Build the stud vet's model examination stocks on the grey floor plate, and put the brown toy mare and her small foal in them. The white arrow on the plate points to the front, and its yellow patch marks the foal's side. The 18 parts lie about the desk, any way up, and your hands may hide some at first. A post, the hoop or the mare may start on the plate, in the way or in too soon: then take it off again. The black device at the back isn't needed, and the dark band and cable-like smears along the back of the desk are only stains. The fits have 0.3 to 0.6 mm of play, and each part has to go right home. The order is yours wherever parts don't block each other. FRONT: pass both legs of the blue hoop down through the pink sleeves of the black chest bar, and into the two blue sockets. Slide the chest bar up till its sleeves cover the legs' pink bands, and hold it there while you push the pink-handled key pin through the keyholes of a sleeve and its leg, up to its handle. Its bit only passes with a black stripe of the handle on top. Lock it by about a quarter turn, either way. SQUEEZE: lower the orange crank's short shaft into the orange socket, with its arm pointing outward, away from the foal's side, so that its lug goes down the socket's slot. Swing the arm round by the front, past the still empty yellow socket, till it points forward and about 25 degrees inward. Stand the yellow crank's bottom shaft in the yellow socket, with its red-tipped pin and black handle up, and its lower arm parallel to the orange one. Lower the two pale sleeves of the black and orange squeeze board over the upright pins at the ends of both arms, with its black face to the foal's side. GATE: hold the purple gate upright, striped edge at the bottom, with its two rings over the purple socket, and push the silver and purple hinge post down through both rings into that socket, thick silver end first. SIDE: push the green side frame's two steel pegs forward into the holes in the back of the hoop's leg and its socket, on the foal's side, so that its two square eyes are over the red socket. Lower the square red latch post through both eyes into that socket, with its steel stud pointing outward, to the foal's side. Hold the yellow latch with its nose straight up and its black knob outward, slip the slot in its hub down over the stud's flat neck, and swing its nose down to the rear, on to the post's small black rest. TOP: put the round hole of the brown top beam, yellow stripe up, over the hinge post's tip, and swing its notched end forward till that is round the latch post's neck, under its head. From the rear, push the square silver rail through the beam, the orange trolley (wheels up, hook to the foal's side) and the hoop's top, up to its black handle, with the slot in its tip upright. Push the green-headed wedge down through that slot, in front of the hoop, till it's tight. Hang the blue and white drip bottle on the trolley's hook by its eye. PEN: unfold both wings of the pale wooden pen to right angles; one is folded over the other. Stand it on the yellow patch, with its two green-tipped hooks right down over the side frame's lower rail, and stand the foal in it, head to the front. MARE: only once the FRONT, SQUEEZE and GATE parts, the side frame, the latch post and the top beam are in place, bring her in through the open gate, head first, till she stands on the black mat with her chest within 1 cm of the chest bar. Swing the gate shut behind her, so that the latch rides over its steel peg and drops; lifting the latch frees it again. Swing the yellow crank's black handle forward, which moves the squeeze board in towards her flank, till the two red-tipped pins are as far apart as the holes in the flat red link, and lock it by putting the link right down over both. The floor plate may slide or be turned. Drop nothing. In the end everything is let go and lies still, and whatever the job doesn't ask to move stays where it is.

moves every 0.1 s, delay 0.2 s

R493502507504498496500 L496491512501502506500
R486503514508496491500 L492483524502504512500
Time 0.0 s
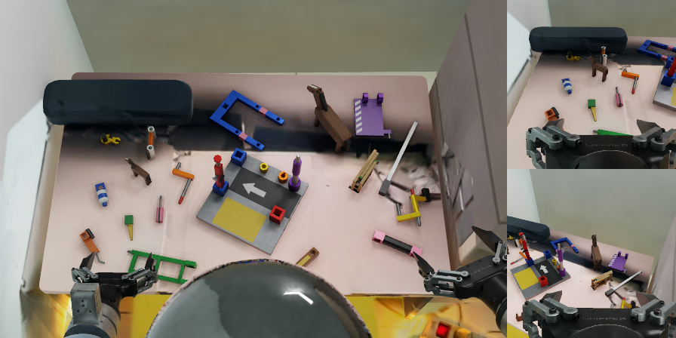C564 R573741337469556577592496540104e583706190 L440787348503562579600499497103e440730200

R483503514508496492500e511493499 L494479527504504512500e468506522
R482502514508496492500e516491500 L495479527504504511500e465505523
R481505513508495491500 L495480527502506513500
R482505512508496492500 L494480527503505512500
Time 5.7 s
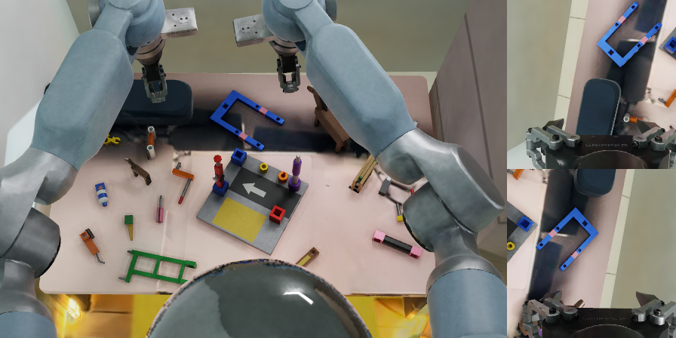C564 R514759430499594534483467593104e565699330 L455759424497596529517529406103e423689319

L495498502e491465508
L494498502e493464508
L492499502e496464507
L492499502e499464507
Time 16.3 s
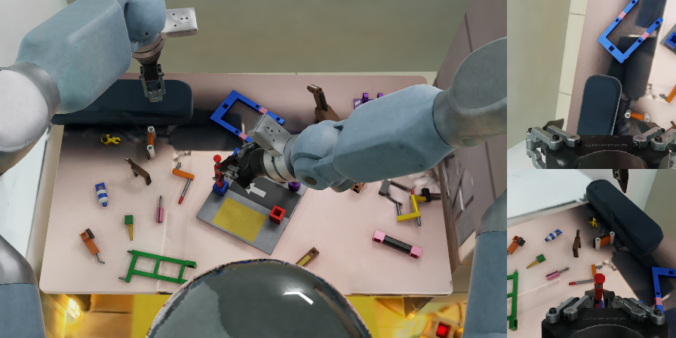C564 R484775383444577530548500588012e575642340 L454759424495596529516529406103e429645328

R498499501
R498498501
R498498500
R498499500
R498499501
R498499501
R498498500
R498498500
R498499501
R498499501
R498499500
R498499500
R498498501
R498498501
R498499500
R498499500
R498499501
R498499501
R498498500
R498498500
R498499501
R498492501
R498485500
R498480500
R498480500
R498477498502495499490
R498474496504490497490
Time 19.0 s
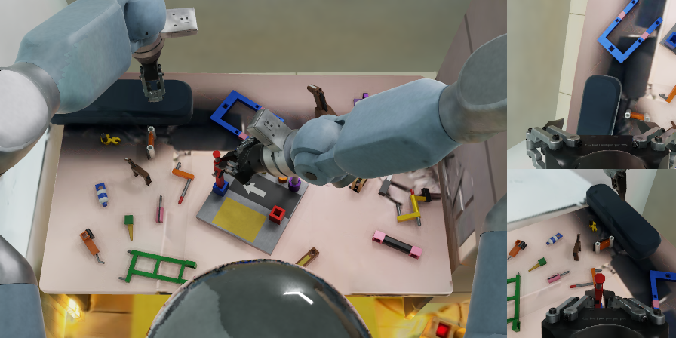C564 R484770383444577530548500588012e575638339 L454759424495596529516529406103e429645328

R500485495505486494490
R500497493506484492490
R500504492506484492490
R500503494506484492490e492495501
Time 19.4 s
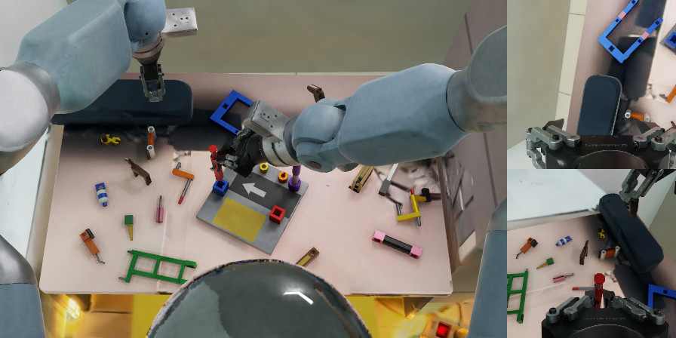C564 R483764380444579525527489596012e574631338 L454759424495596529516529406103e429645328

R500503495506483492490e494497501
R498501495506484493490
R498501494506484493490
R500502494506483493490
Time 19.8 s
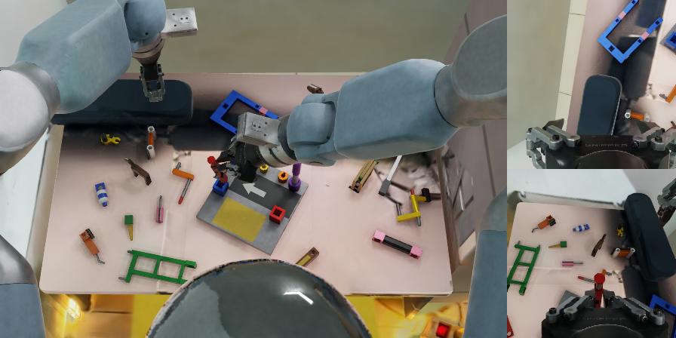C564 R483765378447582520505479598012e570629338 L454759424495596529516529406103e429645328

R500503495506483492490e494498500
R501503495506484492490e497500500
R497500494506484493490
R498501493506484493490
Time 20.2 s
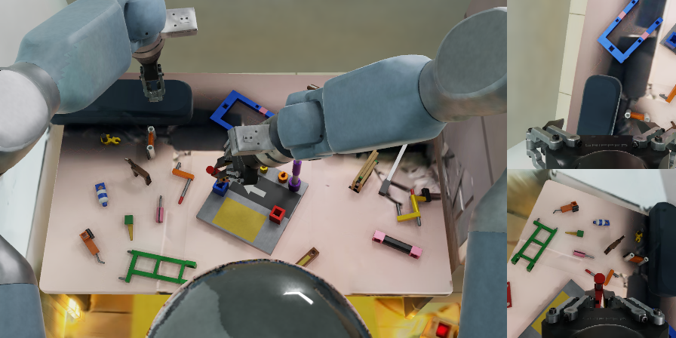C564 R483766375452586516478471593012e565627338 L454759424495596529516529406103e429645328

R499500495506483493490e495497500
R502501494506484492490e500500500
R498499495506485493490
R497499492505483493490
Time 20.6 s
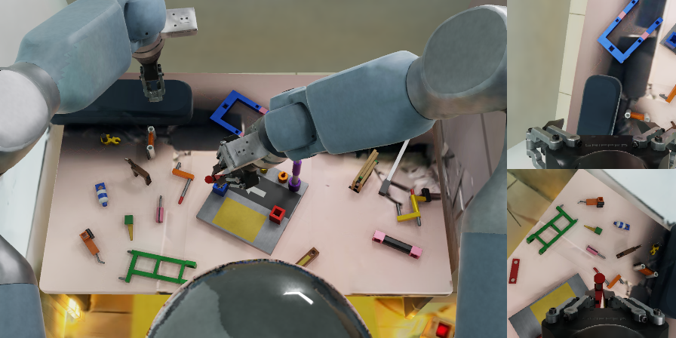C564 R483766373457589513453466581012e562625338 L454759424495596529516529406103e429645328

R499499492506483492490e495498500
R502500495507484492490e501501500
R497500492505484493490
R498501491505483493490
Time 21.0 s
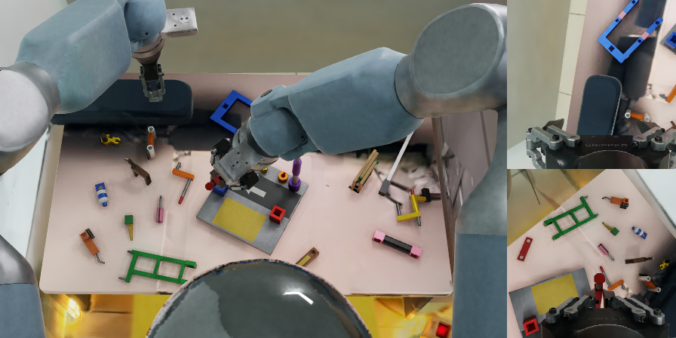C564 R483766371464592512431465564012e559624337 L454759424495596529516529406103e429645328

R499499493506483493490e498500500
R502500494507484492490e504504501
R497500491508485494490
R496500488509485494490
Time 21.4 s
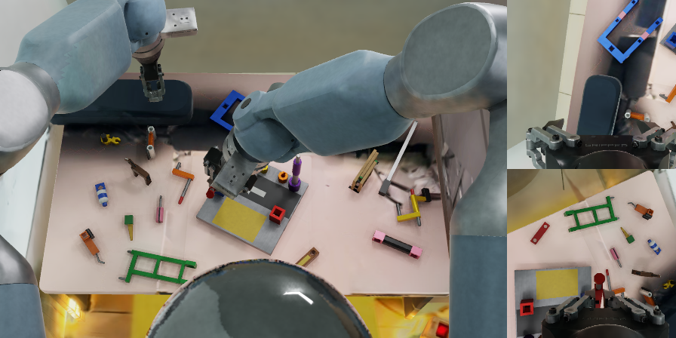C564 R482766368471595514413468538012e556623337 L454759424495596529516529406103e429645328

R499500488511486494490e499500500
R500500489513487495490e506504501
R498501485512488497490
R497501484512487497490
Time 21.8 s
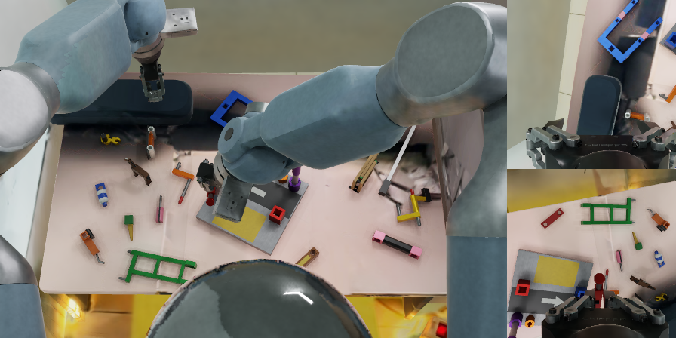C564 R482766366474593525406469517012e555623337 L454759424495596529516529406103e429645328

R500501486513487496490e497505502
R501502487513487496490e501510504
R499509485512488496490
R499514486513487496490
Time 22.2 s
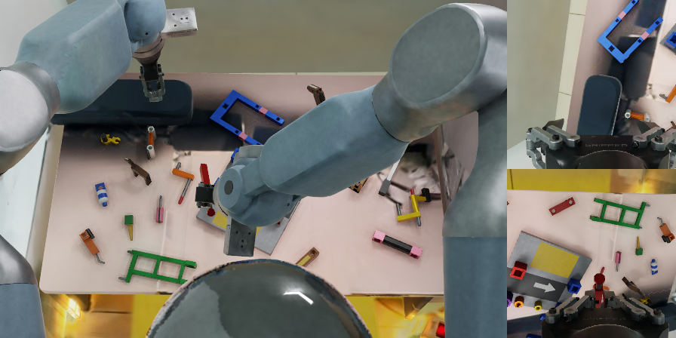C564 R481766362471588538404471493012e552625338 L454759424495596529516529406103e429645328

R500524485513487496490e482528508
R503532486513488495490e483539510
R503539485511489496490
R501539487512489496490
